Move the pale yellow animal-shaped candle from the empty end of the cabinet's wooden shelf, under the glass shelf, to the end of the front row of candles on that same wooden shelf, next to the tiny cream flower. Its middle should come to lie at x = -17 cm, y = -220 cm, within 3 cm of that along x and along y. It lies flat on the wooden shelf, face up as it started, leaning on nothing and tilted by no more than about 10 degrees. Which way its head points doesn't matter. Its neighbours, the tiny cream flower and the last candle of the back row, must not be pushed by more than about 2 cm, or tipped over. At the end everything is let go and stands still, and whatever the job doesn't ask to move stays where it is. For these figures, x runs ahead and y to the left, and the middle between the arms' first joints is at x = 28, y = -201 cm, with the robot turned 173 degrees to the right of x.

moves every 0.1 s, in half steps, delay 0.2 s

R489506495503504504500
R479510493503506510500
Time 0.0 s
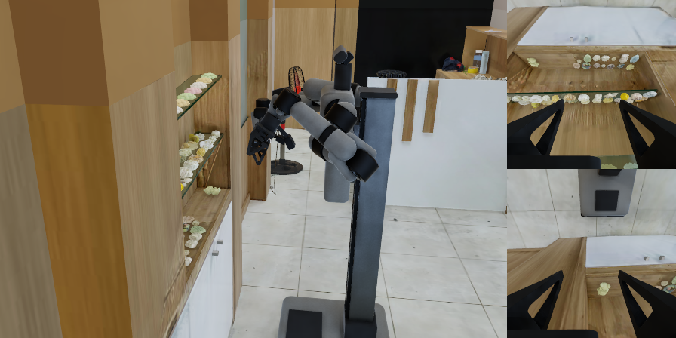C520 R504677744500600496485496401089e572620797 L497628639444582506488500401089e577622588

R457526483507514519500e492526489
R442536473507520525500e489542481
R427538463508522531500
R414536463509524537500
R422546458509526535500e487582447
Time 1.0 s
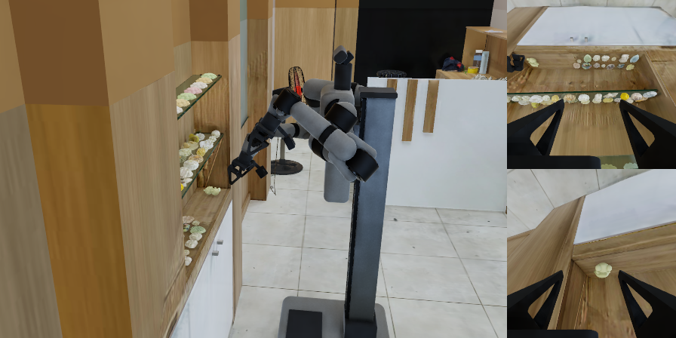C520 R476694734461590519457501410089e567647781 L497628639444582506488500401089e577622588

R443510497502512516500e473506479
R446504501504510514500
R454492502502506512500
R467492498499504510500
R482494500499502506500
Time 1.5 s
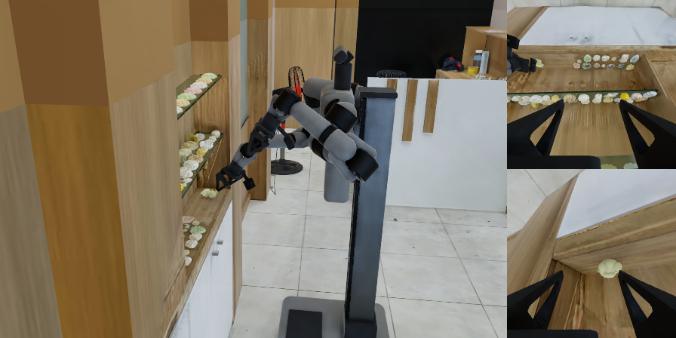C520 R465701733454585526449499414089e562653773 L497628639444582506488500401089e577622588

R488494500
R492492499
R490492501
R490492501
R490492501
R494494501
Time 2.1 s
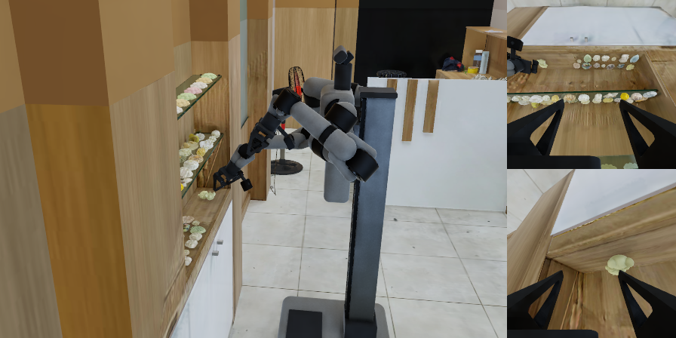C520 R463701733452584527448498414089e561653772 L497628639444582506488500401089e577622588

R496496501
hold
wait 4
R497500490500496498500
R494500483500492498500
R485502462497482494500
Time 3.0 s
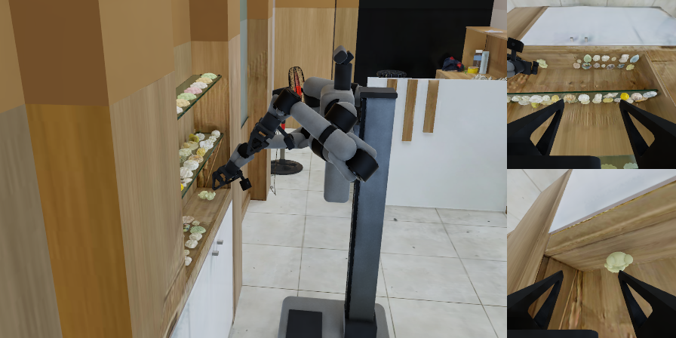C520 R461700733451583527448497415089e560653771 L497628639444582506488500401089e577622588

R482506442497474490500
R475510449497474490500
R471510459497478494500
R470520484499486496490
R469526496499492496490
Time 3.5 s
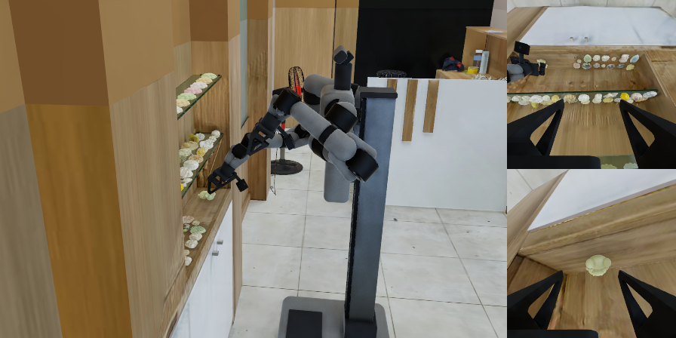C520 R456701724452586517460496409089e553652768 L497628639444582506488500401089e577622588

R474524505502496498491
R481518507
R486510504
R494508503
R498502502502496498460
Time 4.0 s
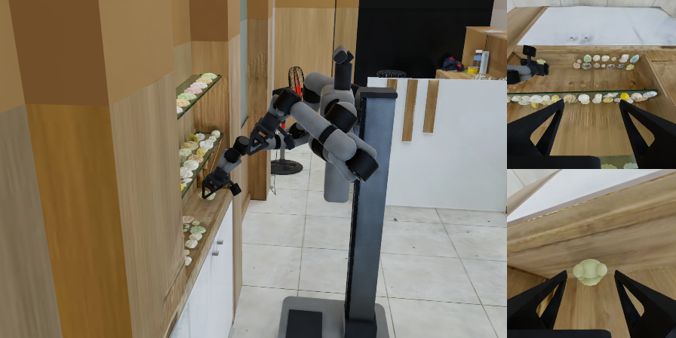C520 R450706723453587515463495407076e548651765 L497628639444582506488500401089e577622588

R500500502502496498460
R502500502502496500460
R504502499502496500460
R504502499502496498460
R504504499502498498460
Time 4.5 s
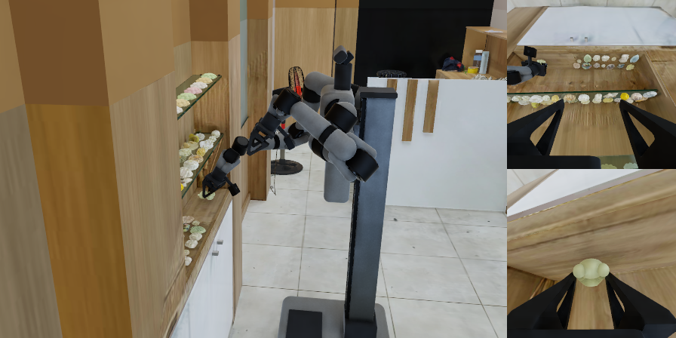C520 R448706724452587515463495407046e547650764 L497628639444582506488500401089e577622588

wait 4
R504496497
R503492494
R507484479500504500490
R509478462500508500490
R512478426496522501490
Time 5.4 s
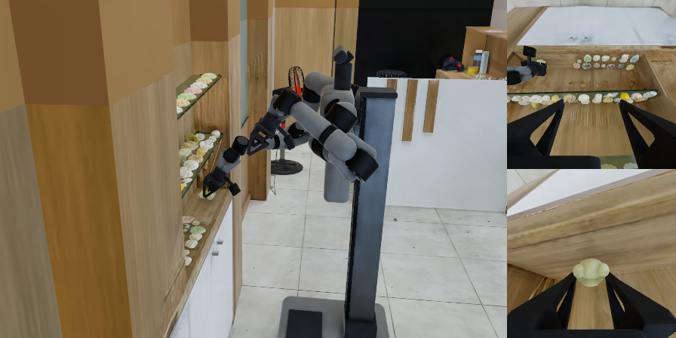C520 R449706724453587516464497407046e547651763 L497628639444582506488500401089e577622588

R514486405496534501490
R513490385496540501490
R509492384496542501490
R510500390496540501490
R510502394494538501490
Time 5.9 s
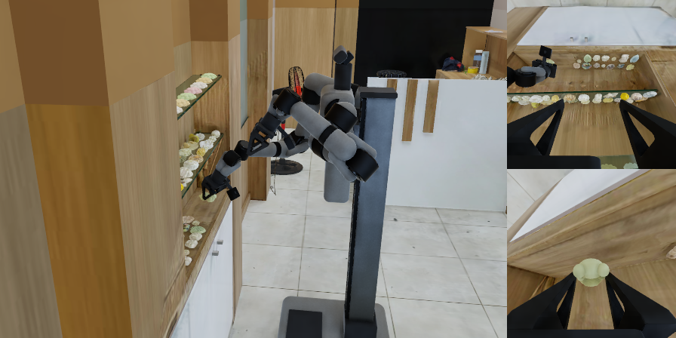C520 R451701705457586527444498417046e545656749 L497628639444582506488500401089e577622588

R508506410496532501490
R508508422496524501490
R506512441496516501490e476480455
R506514455498512500490e476476471
R499510474500508500490
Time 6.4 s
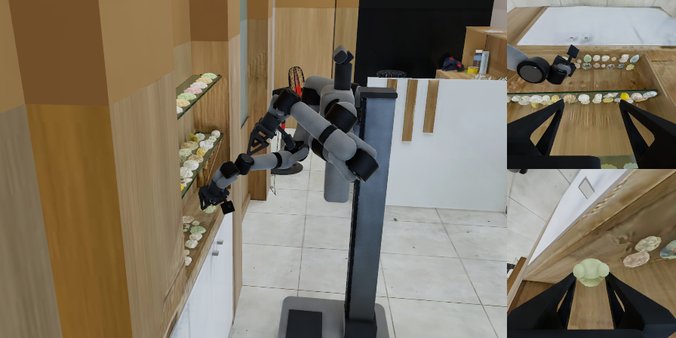C520 R452703685464586536426497433046e541657728 L497628639444582506488500401089e577622588

R494506487498506502490
R495500491
R496500497e485486508
Re485486508
R494496501
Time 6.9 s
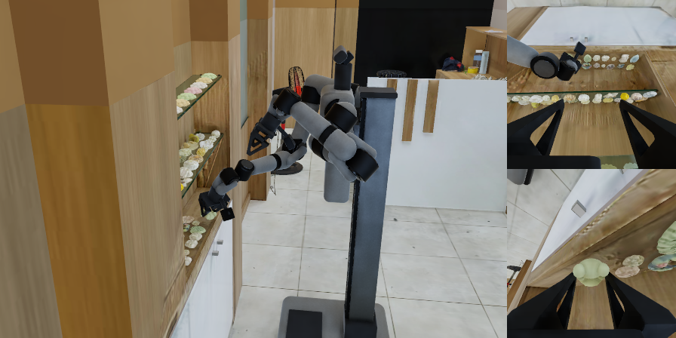C520 R454706678467587537423498436046e538654723 L497628639444582506488500401089e577622588

R497500504
R497502504
hold
hold
hold
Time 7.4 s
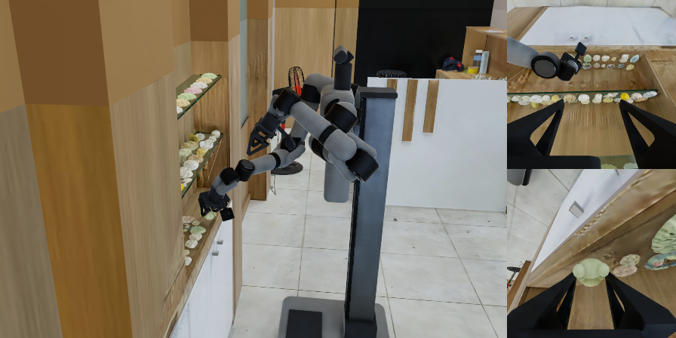C520 R454706677466587537423497436046e537653724 L497628639444582506488500401089e577622588

hold
R498498500500500500518
R500498500500500500518
R500498500500500500517
hold
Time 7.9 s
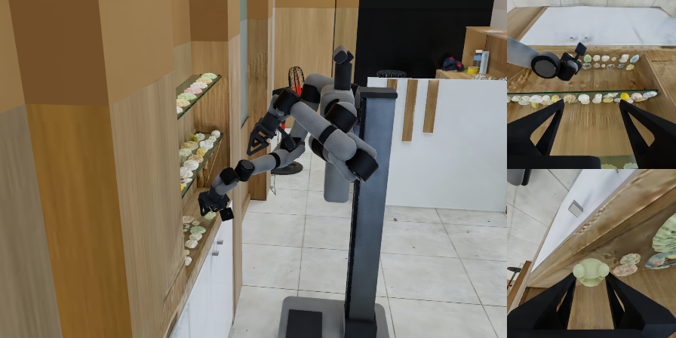C520 R453706677466587537423496437052e536653724 L497628639444582506488500401089e577622588

R504496497e491490507
R505492495e489488508
R509480491
R515474488
R528468486500500498505
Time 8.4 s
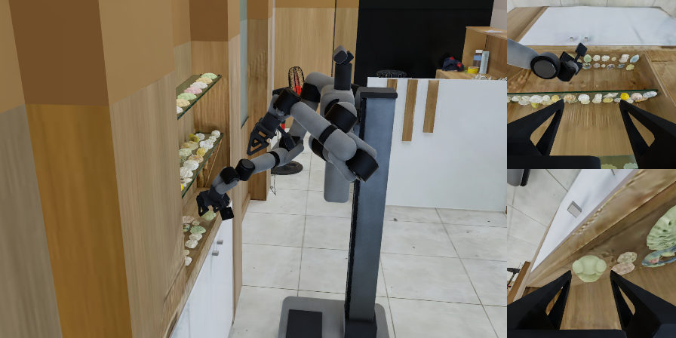C520 R453705677465587536423495437062e534650725 L497628639444582506488500401089e577622588

R537464491500500498505
R557468505500500498513
R556460539508502503511
R543456555509504507516
R554462531503500504511
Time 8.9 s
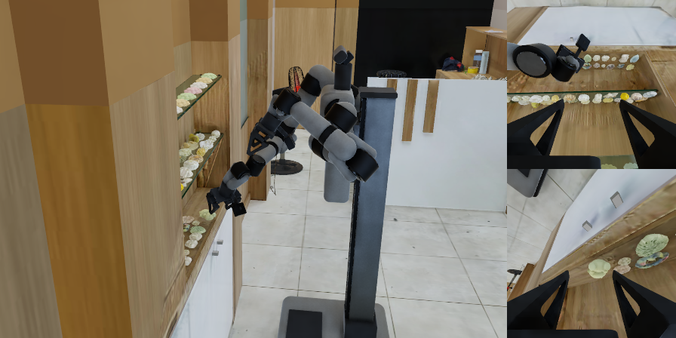C520 R465699673468588534423497436072e527639732 L497628639444582506488500401089e577622588

R549478518502498498510
R530482512502500500505e487454508
R514492512e492472501
R508496501
R501498494
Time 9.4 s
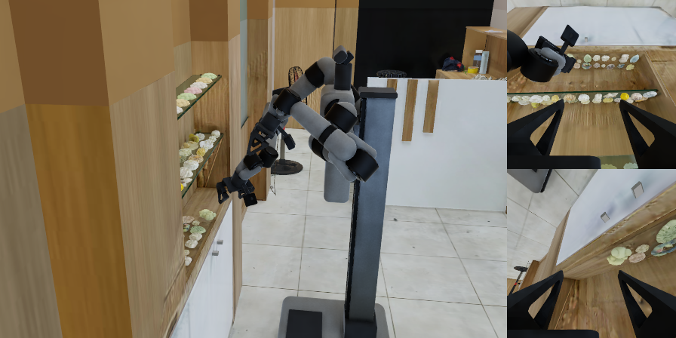C520 R475693680466587537422497438088e521623740 L497628639444582506488500401089e577622588

R501498496
R501498496
R501498494
R501498496
hold
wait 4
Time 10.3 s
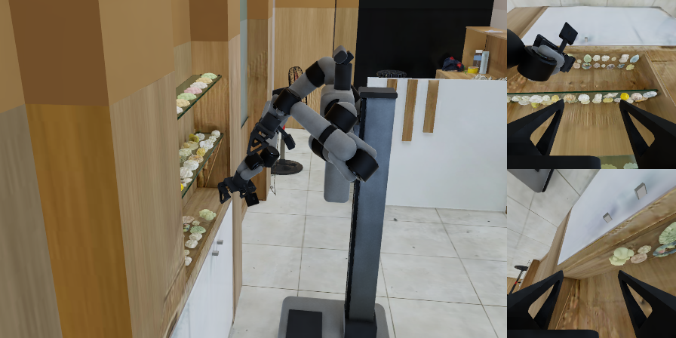C520 R476692680467587537422497437088e521621740 L497628639444582506488500401089e577622588

hold
hold
hold
hold
hold
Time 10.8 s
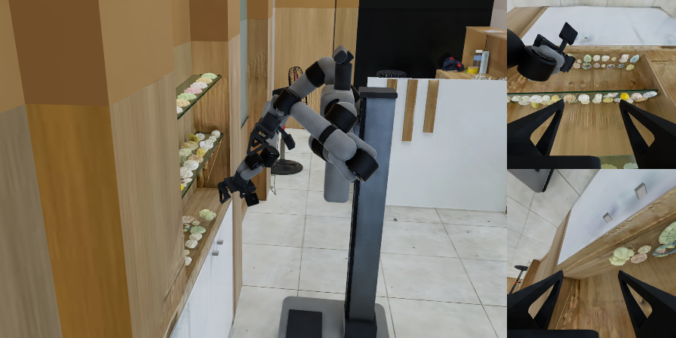C520 R476692680467587537422497437088e521621740 L497628639444582506488500401089e577622588

hold
hold
hold
hold
hold
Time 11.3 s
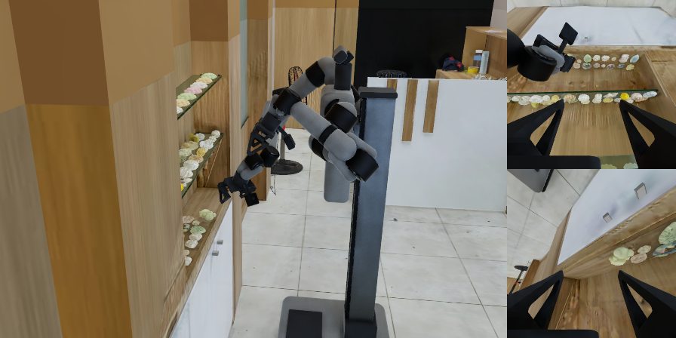C520 R476692680466587537422497437088e521621740 L497628639444582506488500401089e577622588

done
